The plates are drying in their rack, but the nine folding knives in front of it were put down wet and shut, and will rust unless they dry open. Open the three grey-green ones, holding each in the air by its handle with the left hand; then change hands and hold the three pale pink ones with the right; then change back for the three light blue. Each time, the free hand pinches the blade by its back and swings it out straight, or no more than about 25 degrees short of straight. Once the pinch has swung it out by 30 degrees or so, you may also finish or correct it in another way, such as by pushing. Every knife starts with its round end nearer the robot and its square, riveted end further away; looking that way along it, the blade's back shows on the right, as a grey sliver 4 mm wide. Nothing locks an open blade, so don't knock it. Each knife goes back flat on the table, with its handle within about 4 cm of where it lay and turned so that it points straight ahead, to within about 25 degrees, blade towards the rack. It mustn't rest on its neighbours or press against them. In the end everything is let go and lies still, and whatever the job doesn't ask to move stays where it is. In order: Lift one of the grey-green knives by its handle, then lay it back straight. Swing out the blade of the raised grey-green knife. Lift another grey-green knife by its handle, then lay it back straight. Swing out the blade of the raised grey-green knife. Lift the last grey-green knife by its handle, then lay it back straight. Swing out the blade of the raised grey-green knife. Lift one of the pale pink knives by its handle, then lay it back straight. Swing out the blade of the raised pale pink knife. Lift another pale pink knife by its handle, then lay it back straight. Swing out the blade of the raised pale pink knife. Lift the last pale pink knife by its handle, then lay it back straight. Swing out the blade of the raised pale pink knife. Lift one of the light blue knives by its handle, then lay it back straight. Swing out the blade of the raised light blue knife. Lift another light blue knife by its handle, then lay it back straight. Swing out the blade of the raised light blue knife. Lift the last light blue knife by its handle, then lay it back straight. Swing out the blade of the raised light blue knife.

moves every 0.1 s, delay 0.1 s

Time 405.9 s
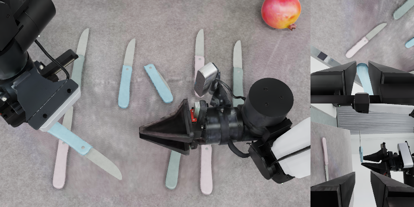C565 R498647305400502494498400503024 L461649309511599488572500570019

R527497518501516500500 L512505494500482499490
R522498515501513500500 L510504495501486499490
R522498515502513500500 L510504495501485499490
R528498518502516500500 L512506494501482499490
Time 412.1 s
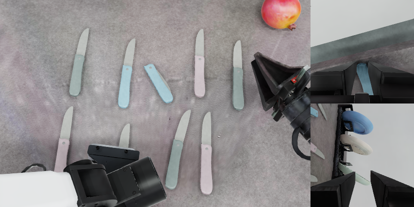C565 R544645336443502582500400502024 L487679281505599514403501526018

L501501504
L501501504
L502501504
L502501504
L501500504
L501500504
L501501504503500500518
L501501504503500500518
L502500505503500500514
L501500505
L501501504
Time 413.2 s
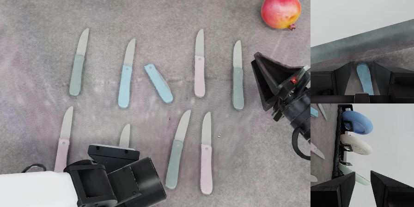C565 R544645336443502582500400502024 L487679281505599514403501526035

L501501504
L501501504
L501494504
L501487504
L502485507502498500500
L503487510502495500500
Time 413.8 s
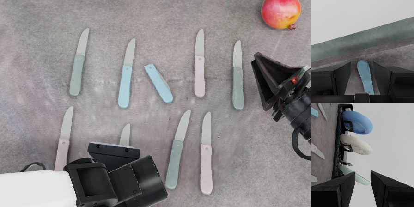C565 R544645336443502582500400502024 L488677281505599515403501526035

L507489522502491501500
L512490532502489501500
L508494524502493501500
L508497524502494501500
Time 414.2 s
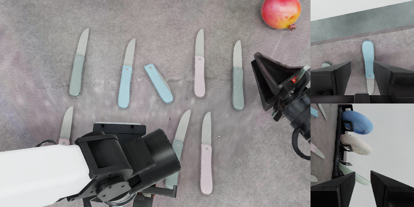C565 R544645336443502582500400502024 L491672289504599516401501516035

L512498530501493501500
L514498534502492500500
L513499533502492501500
L513500534501492501500
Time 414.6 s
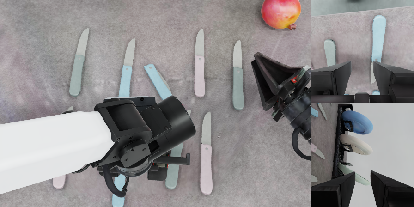C565 R544645336443502582500400502024 L496671300502599516400501507035

L512500533501492501500
L512501533501492501500
L513502534501492501500
L511503532501492501500
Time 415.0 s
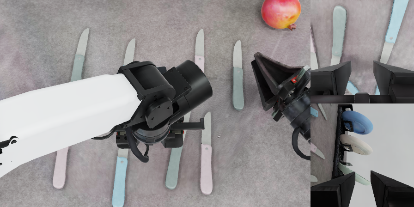C565 R544645336443502582500400502024 L502671312500599516400501496035

L510503529501492502500
L509504525501492502500
L507505522501492502500
L503504515501495502500
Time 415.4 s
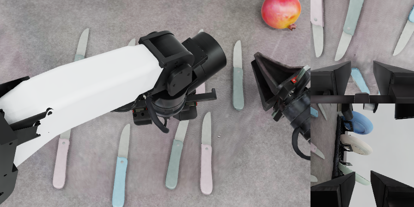C565 R544645336443502582500400502024 L507672322499599516401501486035

L502503513501495502500
L502503513502495502500
L502505513502495501500
L501505511501496501500
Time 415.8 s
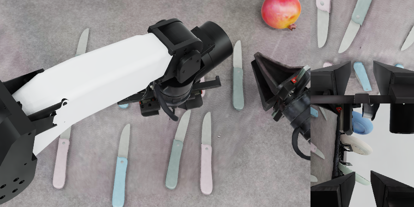C565 R544645336443502582500400502024 L509673327497599516402501480035

L501504509501497501500
L501504508501497502500
L501505508501496502500
L500505508501496502500
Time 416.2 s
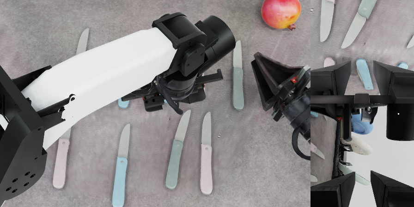C565 R544645336443502582500400502024 L510674329497599515403500476035

L499505507501497501500
L498505505
L499504504
L499503504
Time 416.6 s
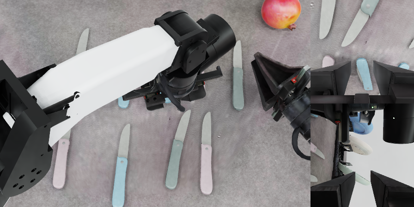C565 R544645336443502582500400502024 L510674330496599515404500473035

L500502504
L499503503
L499503503
L499503503
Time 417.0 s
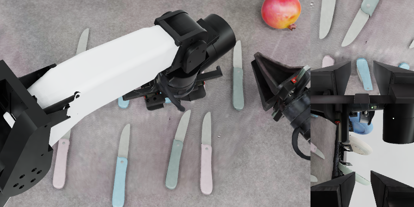C565 R544645336443502582500400502024 L510675330495599515404500473035

L500502504
L500502504
L499503503
L499503503
L500502503
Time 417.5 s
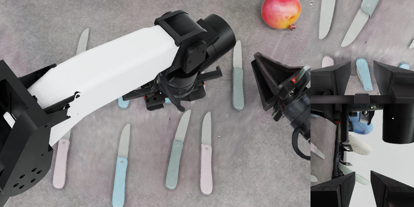C565 R544645336443502582500400502024 L510675330495599514404499473035

L500502504
L500502503
L499502503
L499502503
L499503503
L500502504
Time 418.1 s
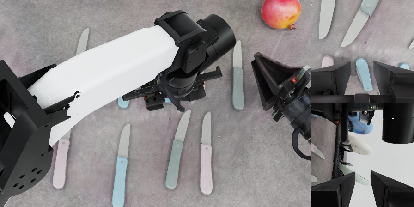C565 R544645336443502582500400502024 L510675330495599514404499473035

L500502504
L500502503
L499503503
L499503503
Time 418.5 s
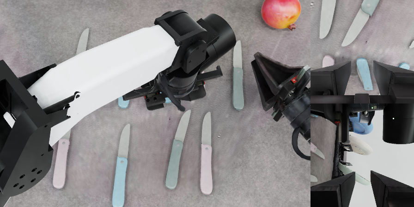C565 R544645336443502582500400502024 L510675330496599515404500473035

L499503503
L499502503
L500502504
L500502504
L500502503
L499503503
L499503503
L499506504
L499509504
L500508504
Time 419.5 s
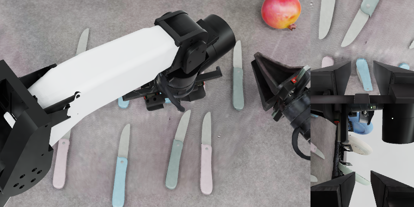C565 R544645336443502582500400502024 L510675330495599514404500473035

L500508504
L500509505
L500509504
L500508504
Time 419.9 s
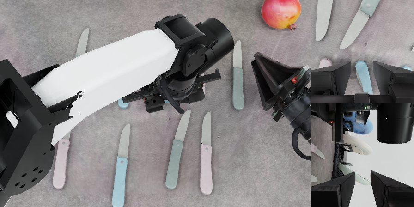C565 R544645336443502582500400502024 L510677330495599514404499473035

L500507504
L501505504
L500504504
L500503504
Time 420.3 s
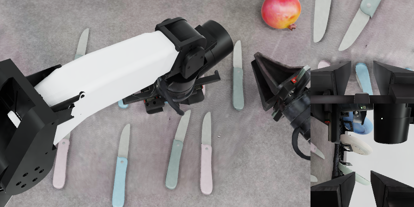C565 R544645336443502582500400502024 L510679331495599514404499473035

L500503504
L500503504
L500503504
L500503504
L500503504
L500503504
L500503504
L499503503
L499503503
L500502504
L500501504
L500502504
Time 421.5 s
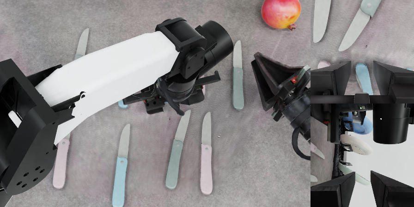C565 R544645336443502582500400502024 L510679331495599514404499473035

L499503503
L500502504
L500502504
L500502504
L499502503
L499502503
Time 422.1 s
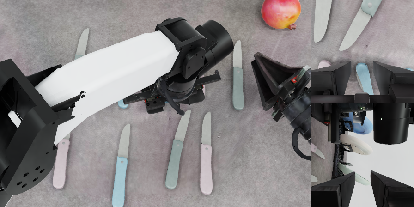C565 R544645336443502582500400502024 L510679331495599514404500473035

L499502503
L499502503
L499502503
L500502504
L500501504
L500501504
L499502503
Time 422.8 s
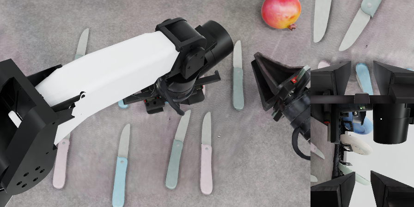C565 R544645336443502582500400502024 L510679331495599514404500473035

L499502503
L500502504
L500502504
L499502503
L499503503
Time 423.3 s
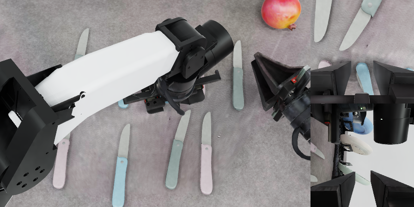C565 R544645336443502582500400502024 L510679331495599514404500473035

L500502505
L500502506
L499503505
L499504504
